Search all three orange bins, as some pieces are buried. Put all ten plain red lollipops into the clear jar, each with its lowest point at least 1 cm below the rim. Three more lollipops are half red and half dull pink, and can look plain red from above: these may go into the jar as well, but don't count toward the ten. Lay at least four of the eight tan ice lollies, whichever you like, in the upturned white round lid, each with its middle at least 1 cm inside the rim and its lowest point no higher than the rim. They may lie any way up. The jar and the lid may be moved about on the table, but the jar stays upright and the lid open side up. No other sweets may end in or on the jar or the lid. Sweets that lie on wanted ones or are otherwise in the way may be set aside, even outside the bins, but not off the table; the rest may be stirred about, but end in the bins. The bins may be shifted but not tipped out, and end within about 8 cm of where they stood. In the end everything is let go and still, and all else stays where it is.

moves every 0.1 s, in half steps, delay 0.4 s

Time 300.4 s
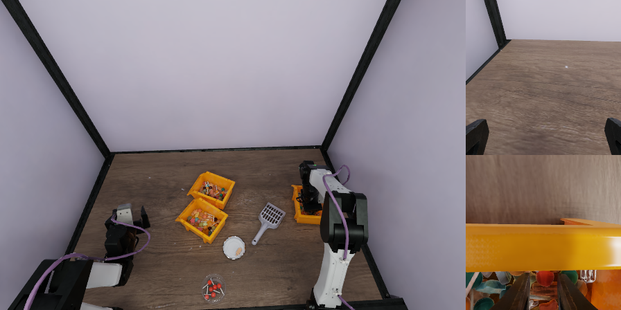C549 R586714357527596490494491401018 L403695349474522594596505526087

R500486504
R500490502
R500504500
R500516502
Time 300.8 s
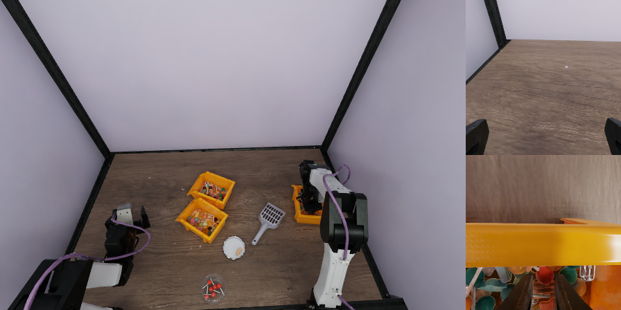C549 R586712357527596490494491401016 L403695349474522594596505526087

R500524502
R500532502
R498536496500500504500
R496538492496502504500
R495540490494502506500
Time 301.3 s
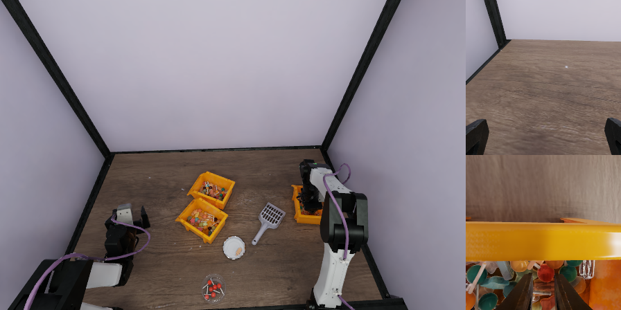C549 R586712358527596490494492401016 L403695349474522594596505526087

R495542490494502508500
R495544490492502508507
R493546488491502510507
R495536490494502506505
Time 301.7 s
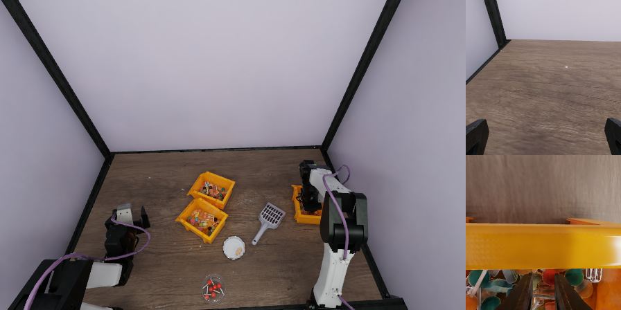C549 R586714358527596491494492400016 L403695349474522594596505526087

R497528490496500504500
R497528490496500504500
R497528490496500504500
R497528488494500504500
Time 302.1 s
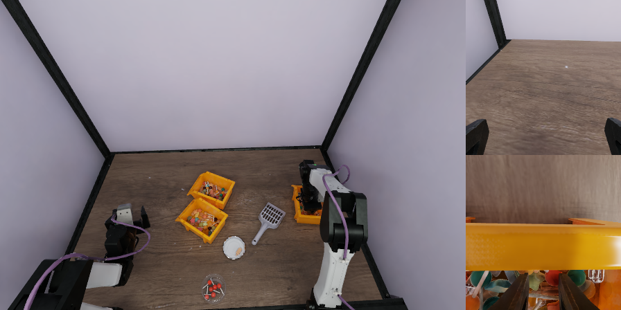C549 R586714358527596492494493400022 L403695349474522594596505526087

R497528488494502504500
R497528488494502504500
R497528490496500504500
R497528490496500504500
R497528490496500504500
R497528488494502504495
R497528488494502504495
R497528488494500504494
R497528490496500504494
R496528492496500504495
R496528492496500504494
R498528494498502504495
